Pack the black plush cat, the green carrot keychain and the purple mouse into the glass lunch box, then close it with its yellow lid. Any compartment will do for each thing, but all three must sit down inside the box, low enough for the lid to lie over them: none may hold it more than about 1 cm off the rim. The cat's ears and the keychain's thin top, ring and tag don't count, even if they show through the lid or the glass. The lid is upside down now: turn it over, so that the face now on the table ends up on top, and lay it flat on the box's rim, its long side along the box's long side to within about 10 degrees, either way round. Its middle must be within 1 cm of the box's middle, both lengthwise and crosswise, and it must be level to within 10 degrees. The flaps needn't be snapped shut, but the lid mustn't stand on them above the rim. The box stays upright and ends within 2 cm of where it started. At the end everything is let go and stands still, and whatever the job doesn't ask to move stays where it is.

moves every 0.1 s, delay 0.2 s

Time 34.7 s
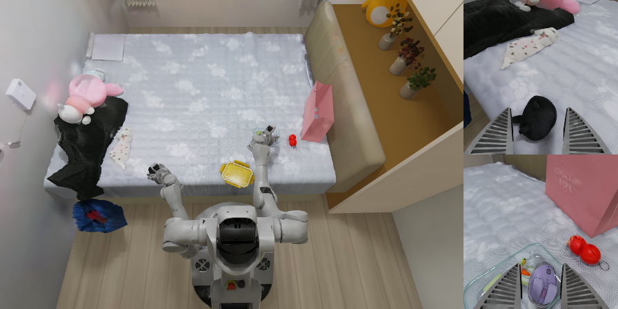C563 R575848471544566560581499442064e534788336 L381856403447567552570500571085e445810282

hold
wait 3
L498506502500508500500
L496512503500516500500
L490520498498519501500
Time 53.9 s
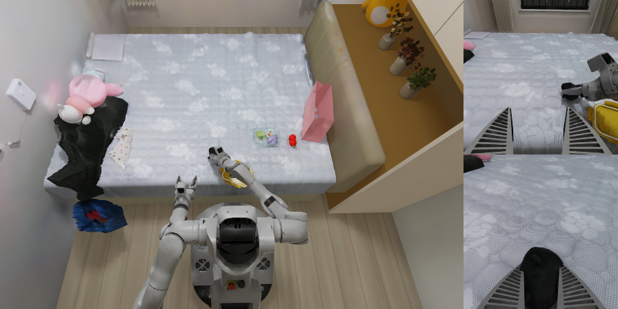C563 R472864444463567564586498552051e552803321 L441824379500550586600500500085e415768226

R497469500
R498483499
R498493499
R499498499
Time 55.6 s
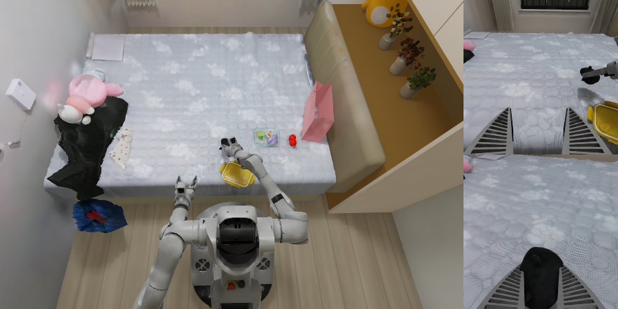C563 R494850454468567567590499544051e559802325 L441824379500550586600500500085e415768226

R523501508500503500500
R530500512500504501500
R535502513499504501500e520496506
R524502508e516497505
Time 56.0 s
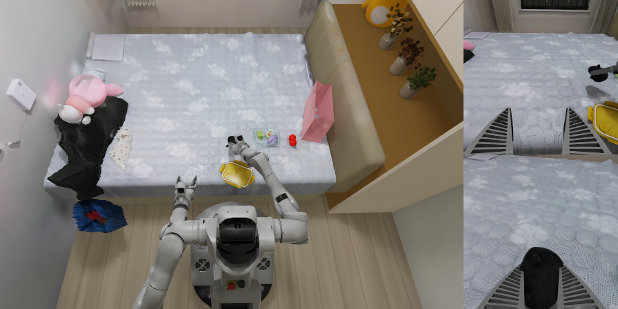C563 R506850458471567569591498540051e564802327 L441824379500550586600500500085e415768226

R528499511501502499500
R530500512500503500500
R538500515500504500500
R524500510
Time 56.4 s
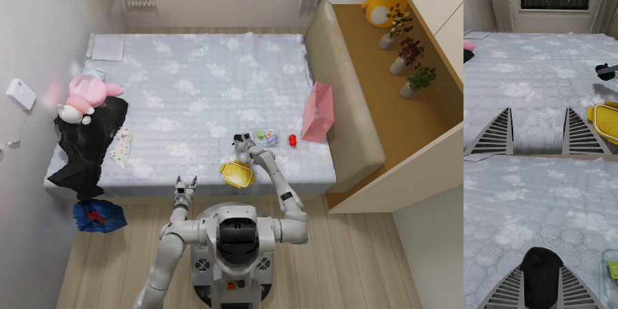C563 R516851462473567569593499537051e570800328 L441824379500550586600500500085e415768226

R525500509500503500500
R530500511500503500500
R535500514500504500500
R525499510
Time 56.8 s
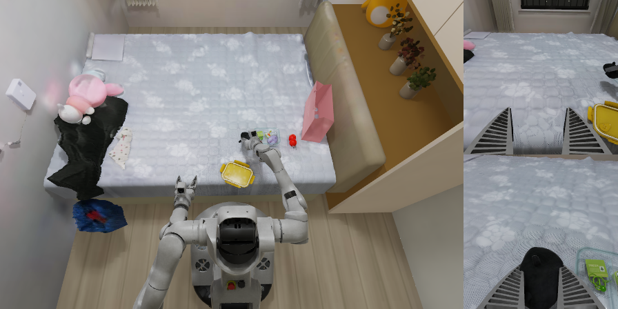C563 R528851467476567570594499533051e573799330 L441824379500550586600500500085e415768226

R524499510500502500500
R530500512500503500500
R537499514501504500500
R524499510
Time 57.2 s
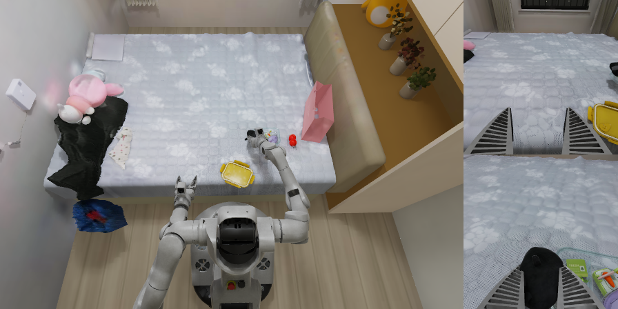C563 R537852471478567571595499531051e577798332 L441824379500550586600500500085e415768226

R522509509500502500500
R524518510500503500500
R518523506
R507523502
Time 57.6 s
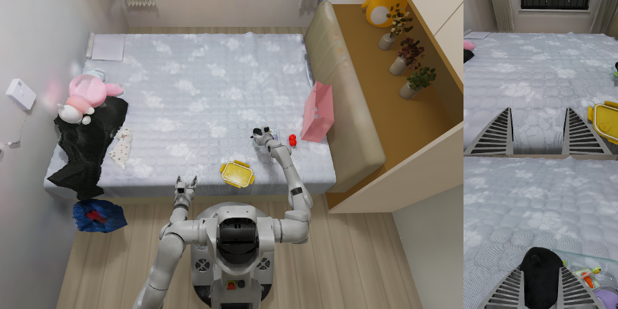C563 R549854476481567572597499526051e580796334 L441824379500550586600500500085e415768226

R501515500
R499508499
R499504499500500500514
R499503499500500500507
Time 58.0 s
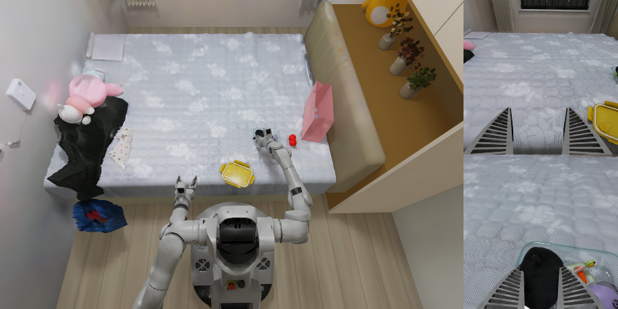C563 R552861478482567572597499525051e579796334 L441824379500550586600500500085e415768226

R499503498
R499503498
R499503498
R499502499
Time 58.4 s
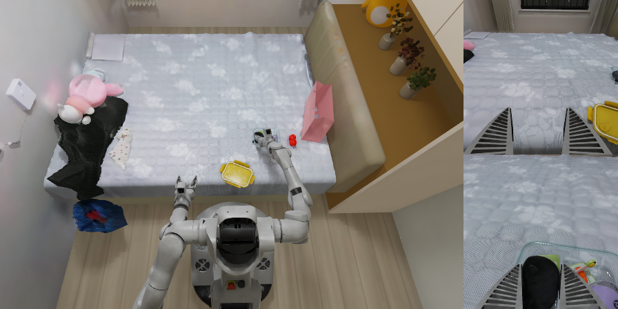C563 R552861478482567573597499525059e579796333 L441824379500550586600500500085e415768226

R499502499
R500488496
R501475493
R502469491
R502470490
R501483493
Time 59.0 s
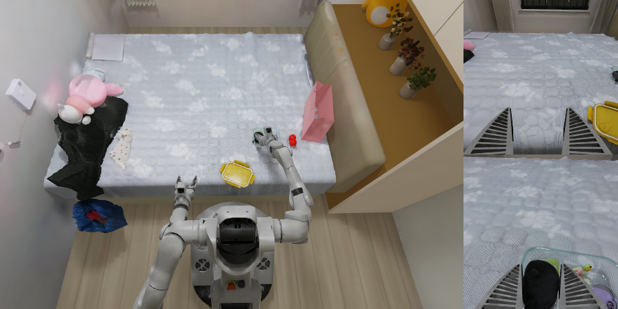C563 R552854477482566573597499525059e581796333 L441824379500550586600500500085e415768226

R501497496
R501503497
R501502498
R500502498
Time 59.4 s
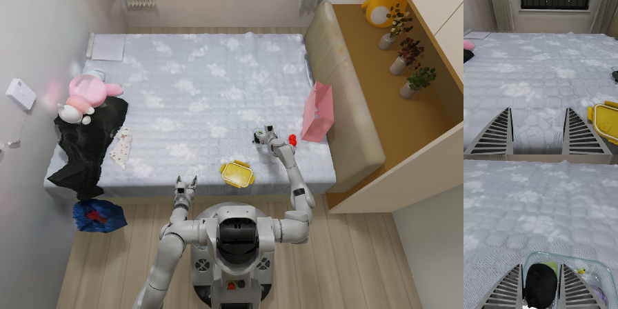C563 R552847475482566573597499525059e582796333 L441824379500550586600500500085e415768226

R500502498
R501502499
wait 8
R493500487501497497495
R486501473502494493495
R488504475501495494495
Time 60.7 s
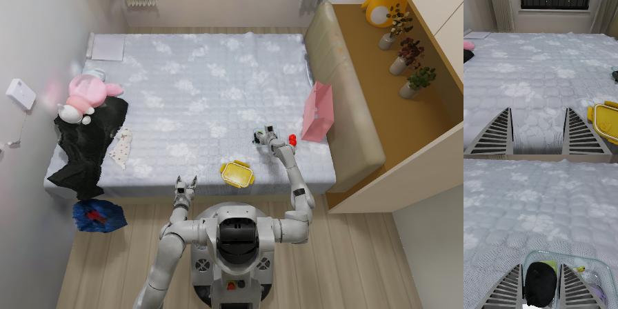C563 R552847474482566573597498525057e583796332 L441824379500550586600500500085e415768226

R489505474502495493495
R487503470503494491495
R484505465502492491495
R491503477501495494495
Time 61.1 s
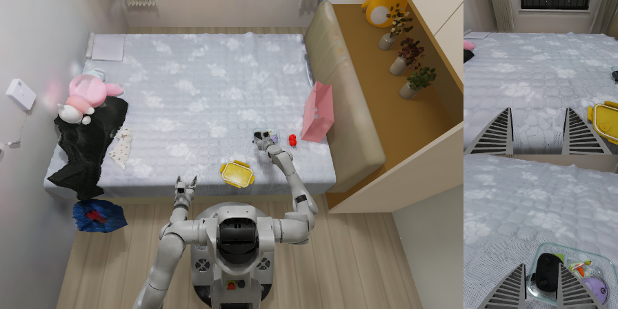C563 R547847464482565574594489532049e586799324 L441824379500550586600500500085e415768226

R492503477502496494495
R487502471503494492495
R484504466502493491495
R491503478501496494495
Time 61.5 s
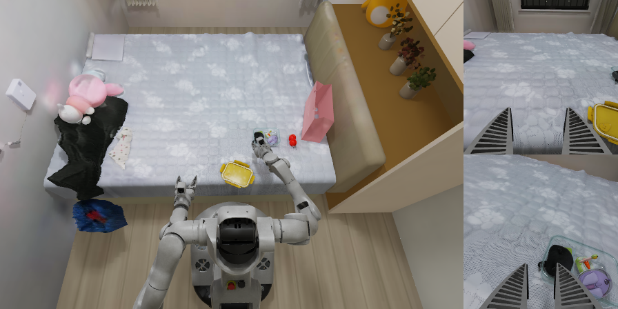C563 R542848453482564574590480539041e590801316 L441824379500550586600500500085e415768226

R490502478502495494495
R487501472503494492495
R485503466503493492495
R491502477502495495495e512497489
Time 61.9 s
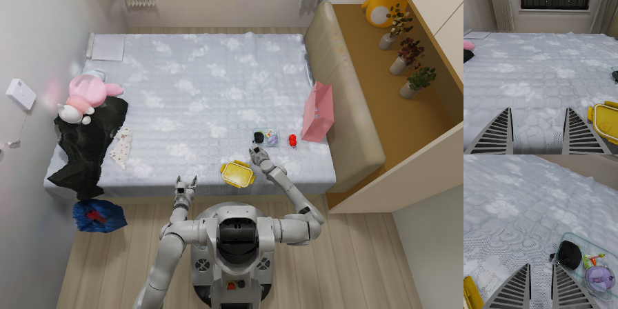C563 R537849442482564575584470545033e593802309 L441824379500550586600500500085e415768226

R491502477502496494495
R486500473503494492495
R483502467503493492495
R491500479502496494500
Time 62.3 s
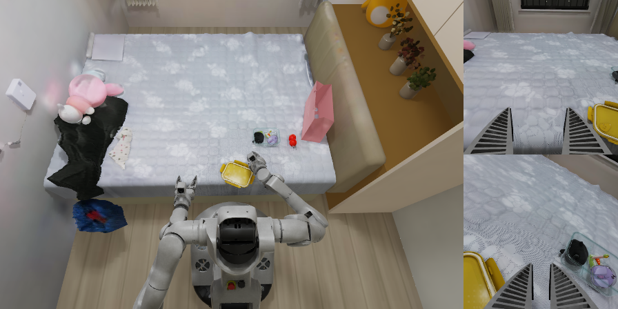C563 R532850431482563576577461550025e597801303 L441824379500550586600500500085e415768226

R491501478501495494500
R487499473503494493500e509495493
R485500468503493492500
R491499480502496494500
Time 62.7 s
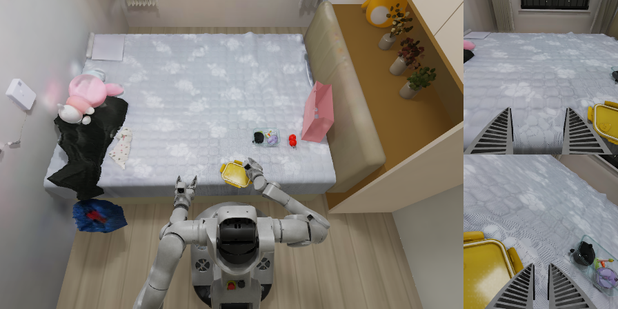C563 R527850420481562576569453555022e600801299 L441824379500550586600500500085e415768226

R491498481503496494500
R486499474504494493500
R484499469503493492500
R491498481502496495500
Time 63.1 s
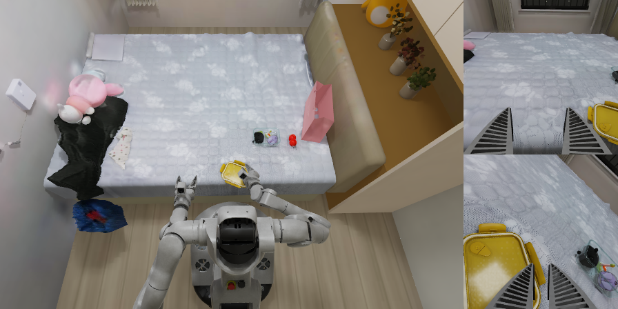C563 R522851409481561577560445558022e602800297 L441824379500550586600500500085e415768226

R491498483503496495500
R486500475504494493500e502499501
R484501471504493492500e500499501
R491497486503495494500
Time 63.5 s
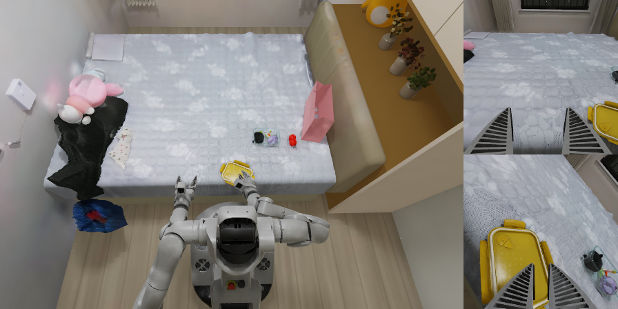C563 R517853397481561577550438561022e602800294 L441824379500550586600500500085e415768226

R491503487503495494500
R488509483504494493500
R489510483504494493500
R492506488504495495500
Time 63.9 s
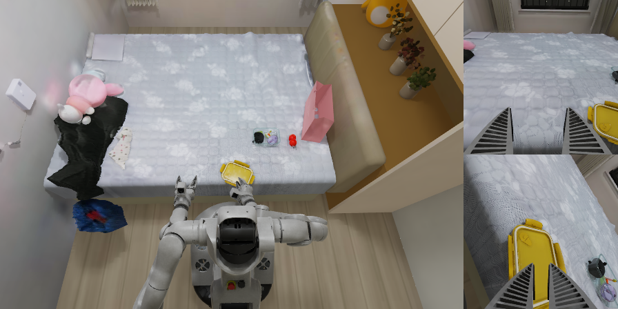C563 R512856387480560577538432563022e603799294 L441824379500550586600500500085e415768226

R495502495502498497500
R496503498502498498500e496503496
R495505496502498497500
R495510490500498497500
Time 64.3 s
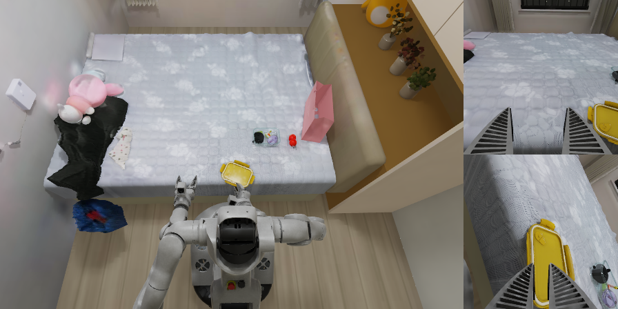C563 R510859382479559578530427562022e602800294 L441824379500550586600500500085e415768226

R496505495501498498500
R497502498
R497500501502499499500
R497501500
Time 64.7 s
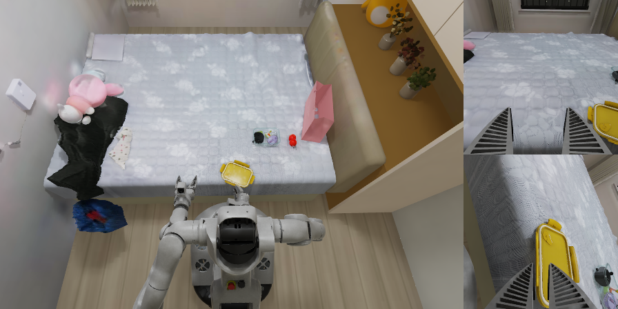C563 R509863379479559578525427563022e601800293 L441824379500550586600500500085e415768226

R496500500502499499500
R496500499
R497500500502498499500
R498498501
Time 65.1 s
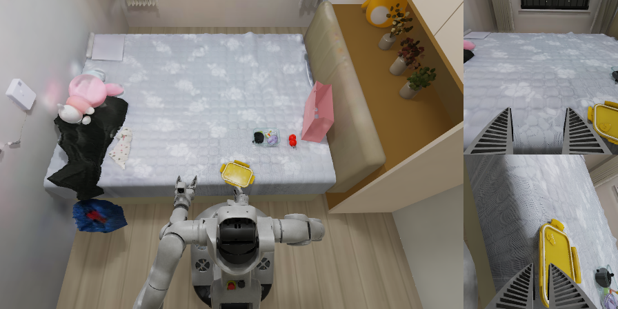C563 R508865378479559578524426562022e601801293 L441824379500550586600500500085e415768226

R499497503e499500495
R499497503e499501494
hold
R499498501
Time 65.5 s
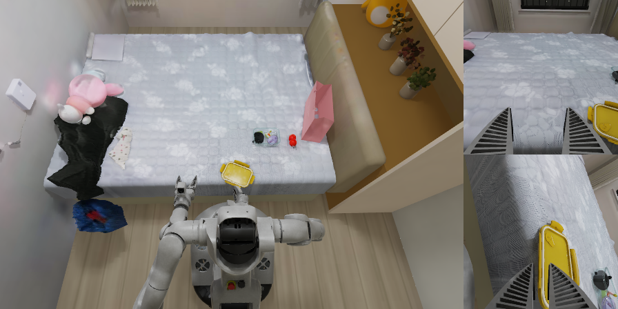C563 R508865378479558579522424561022e601801292 L441824379500550586600500500085e415768226

R499497501
R499497502
R499498501
R499498501
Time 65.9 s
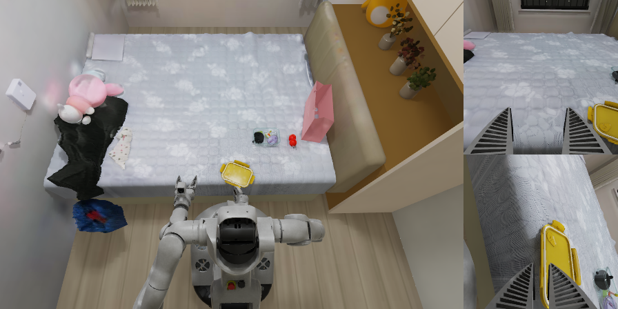C563 R508865377479558578522425562022e601801292 L441824379500550586600500500085e415768226

R499498501
R499498501
R499498501
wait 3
R497504507500501500500
R494508514
R493510516
R495510516
R497510515
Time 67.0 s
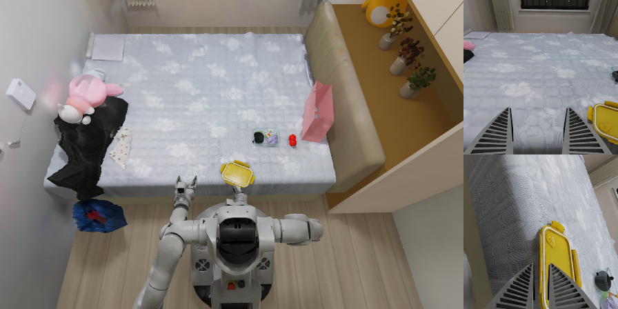C563 R507867381479558579522424561022e598802293 L441824379500550586600500500085e415768226

R497509514
R498506509
R498503505
R499502502499501500478
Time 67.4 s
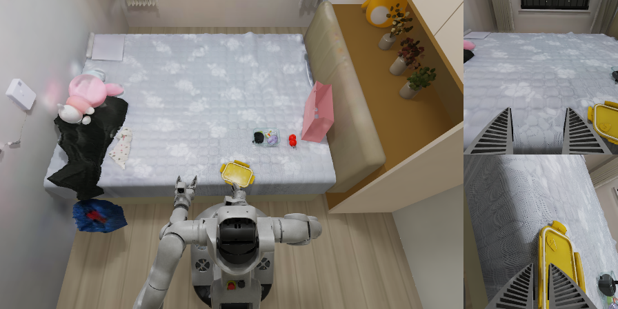C563 R505870386479558579522424561022e597803296 L441824379500550586600500500085e415768226

R499501501499501501478
R500501499500500500496
R500502498
R501502499
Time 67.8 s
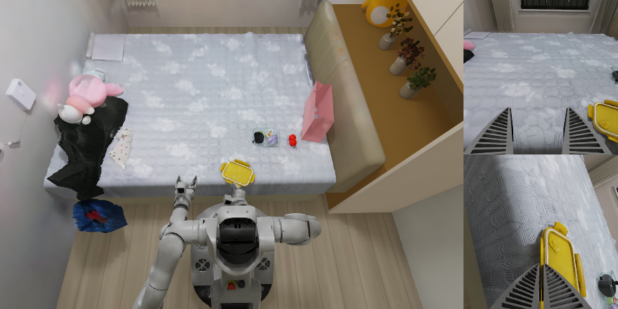C563 R505870387480557579523424561003e596803296 L441824379500550586600500500085e415768226

R501502499
R501491500501499499497
R502480502503498499497
R503466506506496498497
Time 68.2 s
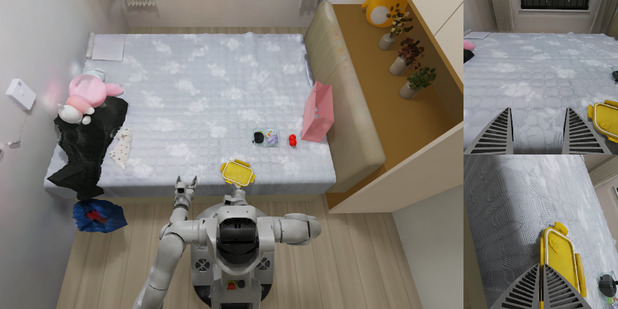C563 R505870387480558579523424561003e596803297 L441824379500550586600500500085e415768226

R504458507507496497497
R505454510508496497497
R506455510509495499497
R505473506504498496497e497505458
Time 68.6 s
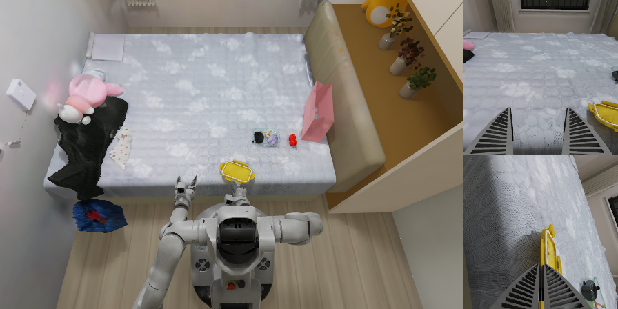C563 R505859388476553582519420557003e600801299 L441824379500550586600500500085e415768226

R504481505502500496497e489511448
R504485495500500496497e490509452
R505490491499500496497e494505465
R504496492498500497497e497502479
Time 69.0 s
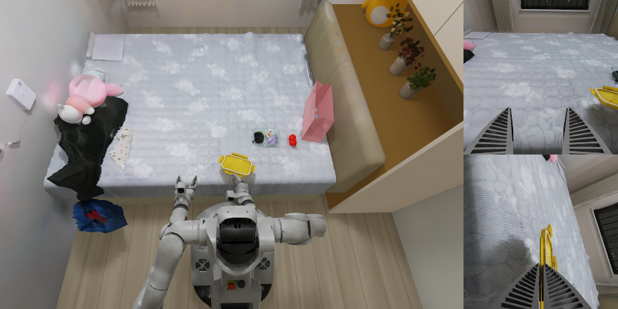C563 R505844393473544586516414549003e603799296 L441824379500550586600500500085e415768226

R501504493
R501502498
hold
hold
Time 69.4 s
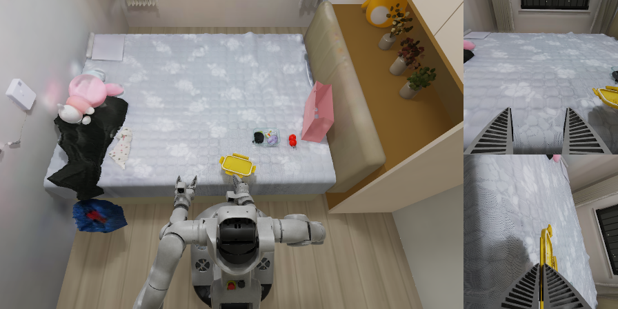C563 R506842391474546585513415550003e602800289 L441824379500550586600500500085e415768226

hold
R502495502499505506497
R503490503498511512497
R499491500496512515497e470511461
R499492501495512516497e466509460
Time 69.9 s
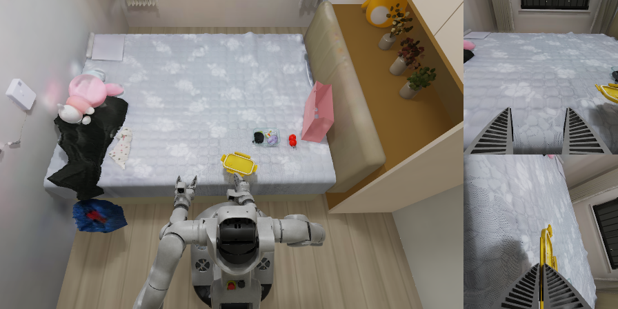C563 R508840393477544587520415549003e599801285 L441824379500550586600500500085e415768226

R500494503495511516497
R502493507496511516497
R505489512497512516497e459504472
R505489514497512516497e454503474
